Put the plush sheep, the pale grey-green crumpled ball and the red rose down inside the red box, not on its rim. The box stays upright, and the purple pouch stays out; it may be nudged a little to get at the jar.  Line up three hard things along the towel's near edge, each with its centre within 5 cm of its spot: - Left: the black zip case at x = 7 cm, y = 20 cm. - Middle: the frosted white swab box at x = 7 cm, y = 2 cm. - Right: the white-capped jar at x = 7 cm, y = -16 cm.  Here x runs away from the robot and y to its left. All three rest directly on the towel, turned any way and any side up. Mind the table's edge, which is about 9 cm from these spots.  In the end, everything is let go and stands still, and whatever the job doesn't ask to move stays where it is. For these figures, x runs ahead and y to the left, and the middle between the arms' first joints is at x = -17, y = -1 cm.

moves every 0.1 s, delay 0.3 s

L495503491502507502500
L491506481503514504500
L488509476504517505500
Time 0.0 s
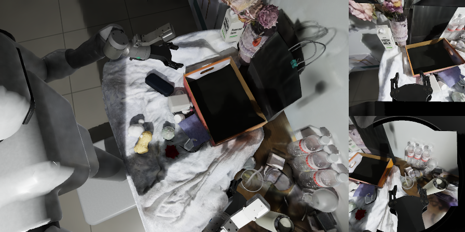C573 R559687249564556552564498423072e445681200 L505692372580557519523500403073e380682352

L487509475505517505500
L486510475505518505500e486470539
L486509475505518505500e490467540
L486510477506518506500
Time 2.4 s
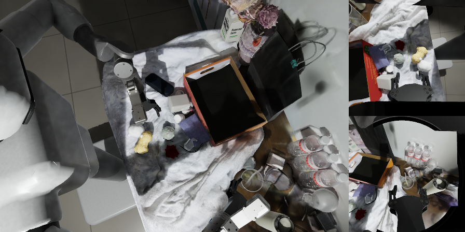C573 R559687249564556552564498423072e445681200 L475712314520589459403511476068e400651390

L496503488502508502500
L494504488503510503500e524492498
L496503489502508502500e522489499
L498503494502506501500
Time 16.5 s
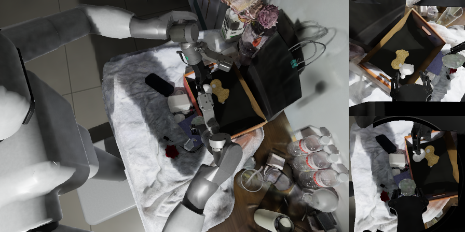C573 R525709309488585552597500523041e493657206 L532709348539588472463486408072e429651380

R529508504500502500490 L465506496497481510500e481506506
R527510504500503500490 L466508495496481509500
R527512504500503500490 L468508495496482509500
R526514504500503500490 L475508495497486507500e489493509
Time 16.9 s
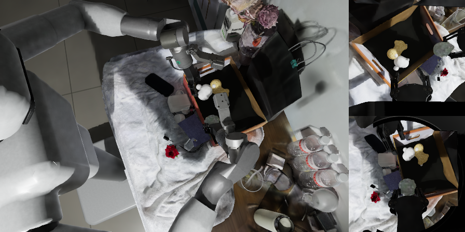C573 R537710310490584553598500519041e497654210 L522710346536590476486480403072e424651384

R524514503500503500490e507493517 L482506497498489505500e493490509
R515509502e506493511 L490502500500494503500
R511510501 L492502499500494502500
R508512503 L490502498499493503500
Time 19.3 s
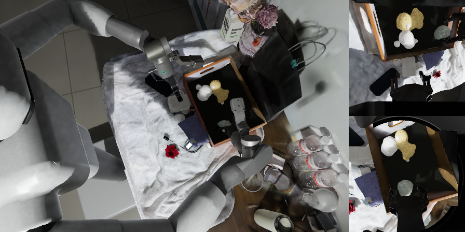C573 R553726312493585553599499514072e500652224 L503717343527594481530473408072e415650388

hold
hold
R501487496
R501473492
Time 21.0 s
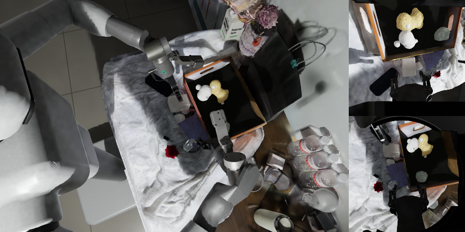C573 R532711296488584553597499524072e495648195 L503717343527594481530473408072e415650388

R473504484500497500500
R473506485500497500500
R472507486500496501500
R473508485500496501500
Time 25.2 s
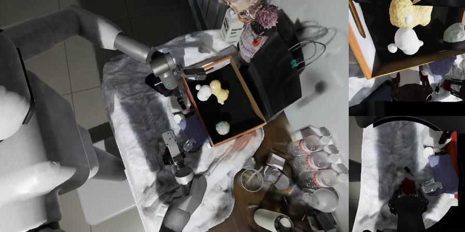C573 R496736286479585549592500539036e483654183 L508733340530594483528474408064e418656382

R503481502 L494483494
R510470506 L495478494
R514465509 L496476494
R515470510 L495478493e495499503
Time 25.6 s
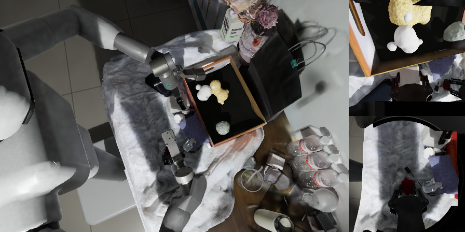C573 R495735286479585549592500540036e483653183 L507732339528594483529474408064e418656383

R512478508e504500505 L494480491e495499502
R507488505e501502503 L496489493
R502495504 L499496498
hold
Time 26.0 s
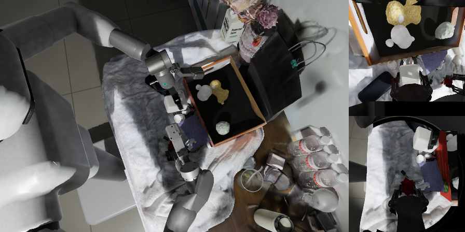C573 R500724289479585548592500540036e486651183 L504724336529594483529475408064e417655384

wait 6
R509492507500503500490
R518485514500506500490
R525482519501507500490
R525483518501507500490
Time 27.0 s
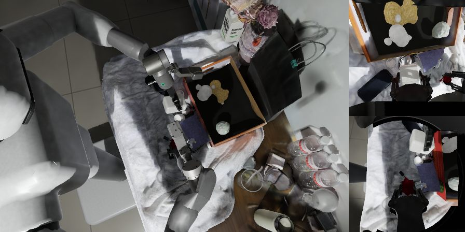C573 R501722290479585549592500539036e486651184 L504722335529594483529474408064e416655385

R525486518501507500490
R526487519500507500490
R526490520500507500490
R527490521501507499490
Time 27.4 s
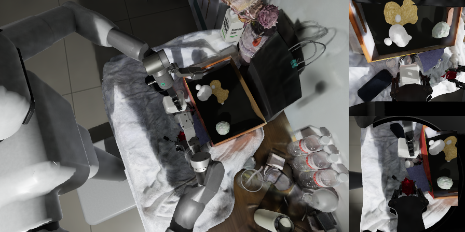C573 R509715297484585551595500530036e489652190 L504722335529594483529474408064e416655385

R527494520500507499490 L493496493501506498490e498493505
R527495520500507500490 L486492486502512496490e494491508
R528497520500507500490 L484493484504516495490
R528499520500507499490 L485495484504517495490
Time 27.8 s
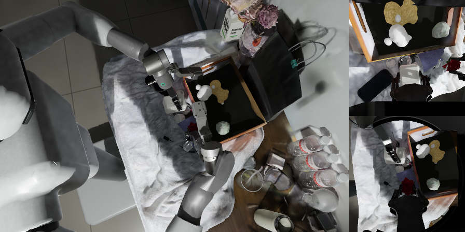C573 R519712305489585552598500520036e493653198 L503722335529594482527474407064e416654385

R528501520500508499490e503506525 L483497483503518496490
R527502519501508500490 L482499483503518496490
R526504520501507500490 L481501482503518496490
R527505519500507500490 L480502481503518496490
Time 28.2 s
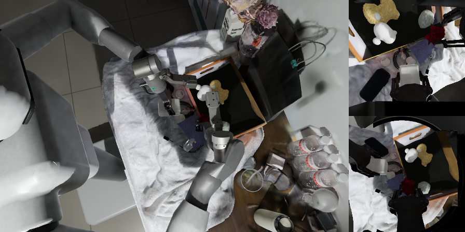C573 R530711313495585553599500510036e496654208 L497719329532593480505477403064e413652387

R526507519500506500490 L479504481503518496490
R526509518500506499490 L479505481503518496490
R525512518500507499490 L479506481503517496490
R524513518500508500490 L479507481503517496490
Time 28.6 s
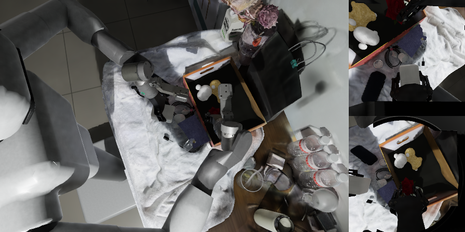C573 R540714321499584553600501500036e497656218 L491719322533591476478483404064e411651388

R519515513500506500490 L479510481503518497490e503492504
R515515510500504500490 L479512482504518497490e506490504
R509516505 L483511485504518495490
R505514502 L483511485503517496490
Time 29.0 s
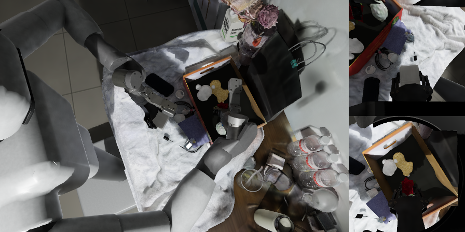C573 R549719328505584553600500491036e497656229 L483721314532590472453490412064e409651389

R503509499 L489507492502510498490
R501510499 L492505493502508498490
R501512499 L493506492502510497490
R500510498 L494505493501507499490e509492502
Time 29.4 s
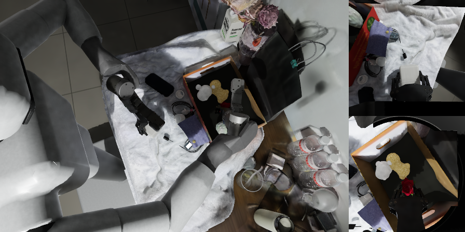C573 R552725330506584553599501488036e496656235 L477725308531590469434497425064e411649390

R501505498500500500537 L497506497e508494501
R501503499500500499537 L500507499
R500502499500500500532 L498509499
R500501500500500500512 L499505499
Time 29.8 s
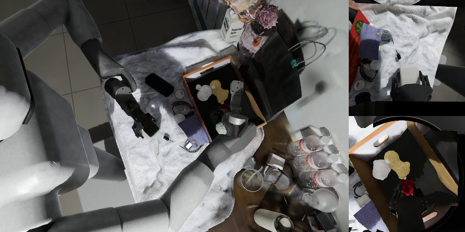C573 R552728330506584553599501488038e496656236 L474727305530590467427499432064e413647390

L498506500
L500507500
L499508500
L499507499
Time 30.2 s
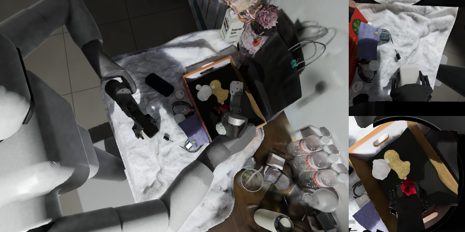C573 R552728330506584553599500488071e496657236 L474729305530590468427500432064e414647390

L499506499500500500514
L499504499500500500510
L499503500500500500508e504496501
L499502500e504496501
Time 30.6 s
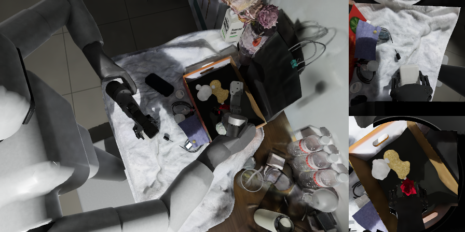C573 R552729330506584553599500488071e496657236 L474732305530590468427500432064e414648389

hold
hold
hold
R499486495 L498487503
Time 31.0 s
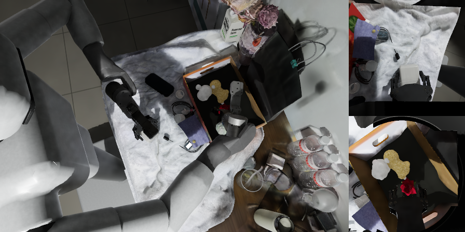C573 R552729330506584553599500488071e496656235 L474733305530590468427500432072e414647390

R499471491 L496474506
R492460487501502499500 L499464514501500500500
R484455487502505499500 L500461521501499501500
R475468490504506499495 L504472526501498500500
R472482493504507499495 L506485528501498500500
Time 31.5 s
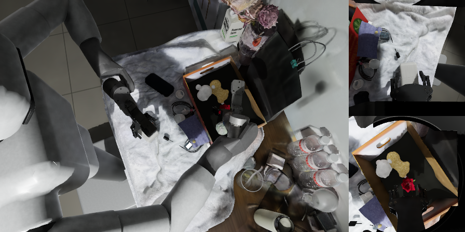C573 R551721328507584553599500487071e496657231 L472726306529590468427499432072e413644392

R467494492504508500492 L505493531502497501500
R467496493504508499495 L506495532502496501500
R466503492503507500494 L506498532502496501500
R466506493504506500500 L506499533502497501500e491483505
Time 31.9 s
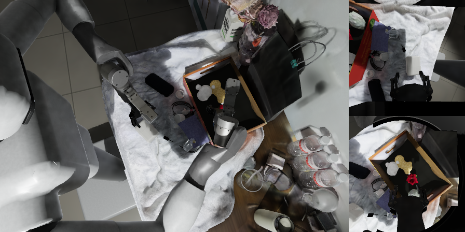C573 R544710324513582555598498479068e493661221 L472717315528591469428499431072e407637395

R467510493504507500500 L505499532502497502500e491483505
R467513493504509500500 L506499533502496501500
R467514494504509500500 L506500532502497501500
R467515493504509501500 L505501532502497502500
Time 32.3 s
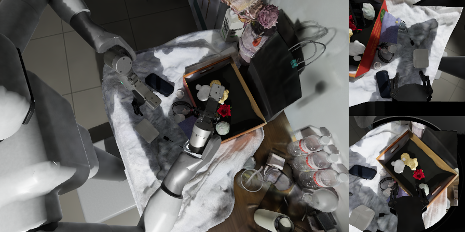C573 R531709321523578558594497467061e477674216 L474716328527592472431498427072e402630398

R468516493505509501494 L505500532501497501500
R468516493504508500494 L505500532501496501500
R468517492503508500495 L504500532502496502500
R469515493504507501500 L505500531502497501500
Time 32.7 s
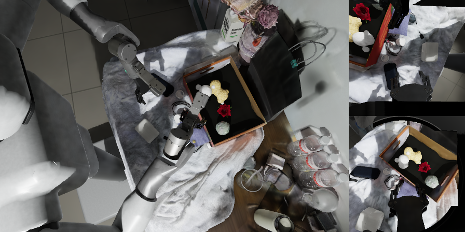C573 R519714319532575559589498454060e457682214 L476716341526593475434498425072e398626399

R479511495502504501500 L503500520
R484509495501504501500 L502500517501498501500
R484507497502505500500 L502500517
R483509497502504500500 L503499517
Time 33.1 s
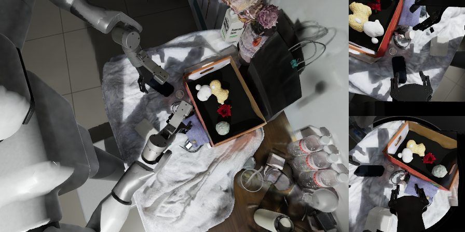C573 R508720316538571559584500445054e439685212 L478716352525594478438499422072e395624399

R485508497502503500500 L502500513501498500500
R487506497501503500500e490497492 L502500511
R488505497e494498493 L501500510
R493503498 L501500507
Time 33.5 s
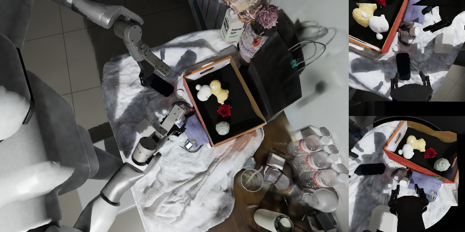C573 R503723315543569558580501440054e430684211 L478716358525595479439499421072e394623399

R495503498501501500500 L501500506500499501500
R494503498 L501500506
R492505497500502500500 L501500507
R493504498 L501500507
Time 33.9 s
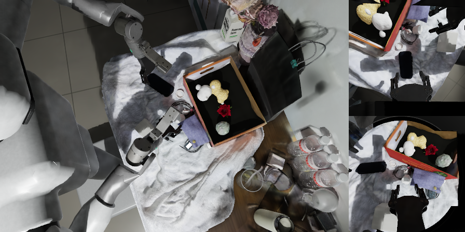C573 R500724315544569558579502438054e427683209 L479716361525595480440499420072e394623399

R493503499501501501500e499499494 L501500507501499500500
R496502498e502499494 L500500504
R498502498
Le502495500
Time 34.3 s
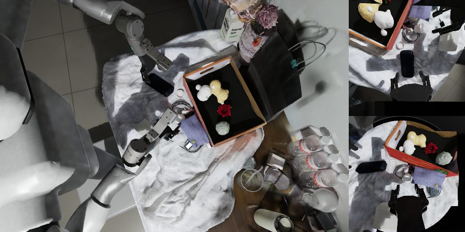C573 R498725314546568558577502436054e424682208 L479716364524595480440498420072e394622399

Le502495500
hold
hold
hold
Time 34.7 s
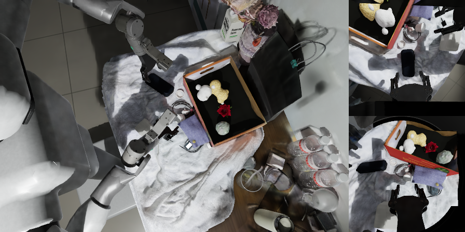C573 R497726314546568558577503436054e425682207 L479716365524595481441499419072e394621400

hold
hold
hold
hold
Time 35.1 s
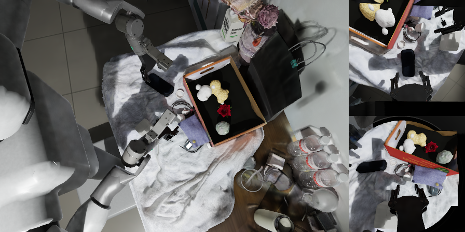C573 R497726314546568558577502436054e425682207 L479716364524595481441499419072e394621400

R504506504 L503510499
R508512509 L505521497
R510515512 L503529496499501501500
R511514513 L503530496
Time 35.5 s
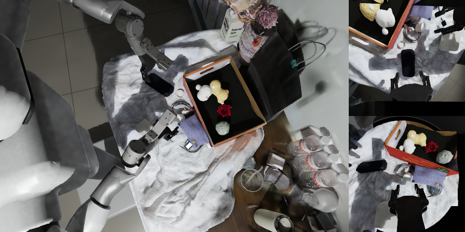C573 R497726314546568558577502436054e425682208 L480716364525595481441499419072e395621400

R510512512 L502526498
R509511511e516503507 L502522497
R507509510e516503505 L502519497
R507510506 L501518497
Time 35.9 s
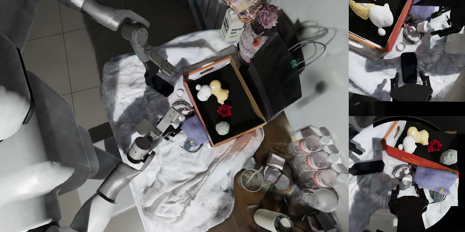C573 R501732318546568557577502436054e428684211 L482726363525595480440499420072e400625399

R504507503499500499460 L499512499500500501460
R500500500500500500460 L500500500500500500460
R500500500500500500460 L500500500500500500460
R496497498500500500462 L500501500500500500460
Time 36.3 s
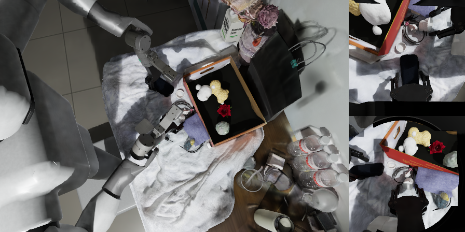C573 R503734321546567558577503436048e432684213 L484733361524595480440499420066e404628398

R497499498500500500462 L500501501500500500460
R498500499500500500462 L499501501500500500460
L499501501
L499502501
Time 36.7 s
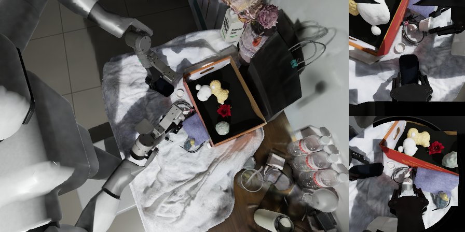C573 R503733321547567558577502436039e432684213 L484733361525595480439499420059e404628398

L499502501
hold
hold
hold
R500501500 L493488498
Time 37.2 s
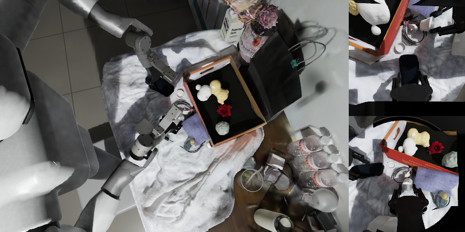C573 R503733321547566558577502436039e432684212 L484733361525595480440499420059e404627398

R501502501 L486475496
R502502501500499501514 L482472493
R502502501500499501509 L480475490
R503501502500500500507 L475489489
R506500504 L475499488
R506500504e512501500 L472506487
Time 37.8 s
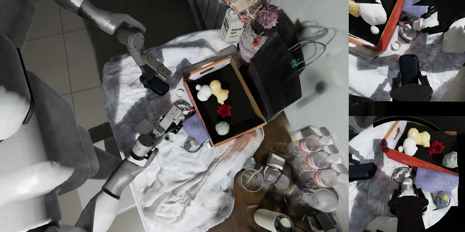C573 R503734321546567559577503436043e432684213 L477726359524595480439498420059e397625399

R505499503e513501498 L471507486
R504499501500500499460 L471508487500500501490
R503499501500500500460 L471508487
R500500502500499501462 L476507489
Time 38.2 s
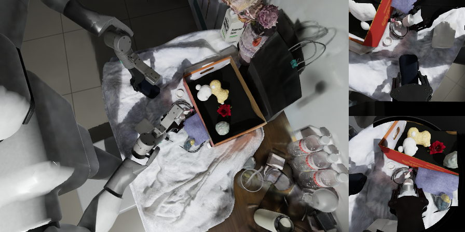C573 R504734322546567558577503436047e434685213 L467725355525595480440499420059e389623399

R500499502500500500462 L479507491
R496492496500500500462 L486509494
R492484491e498498487 L490511495
R492481488 L495510497
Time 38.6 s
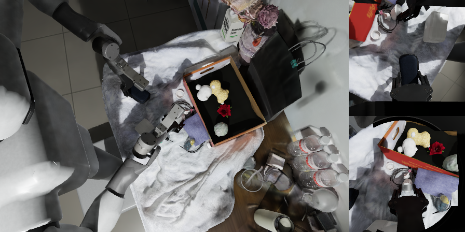C573 R505734322546567558577502436039e436685212 L457728351524595480440499420059e384623399

R494482489 L498508499
R495485491 L500506500
R498488492 L500505500
R499490493 L500505500
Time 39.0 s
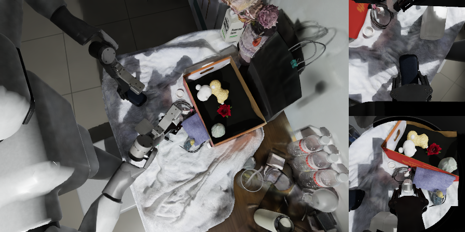C573 R502729319546567558577502436039e435684209 L453732349524595480440498420059e383624398

R500492494 L500505500501500500515
R500493495 L499504501501500500515
R500493495 L498503501501500501512
R500493495
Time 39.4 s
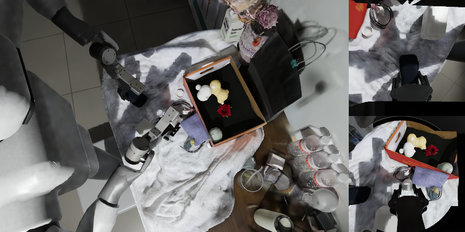C573 R500725316546567558577502437039e433683206 L454733349524595480440499420059e384624398

R500494495 L500501500
R500495496
R501497497
R502498498
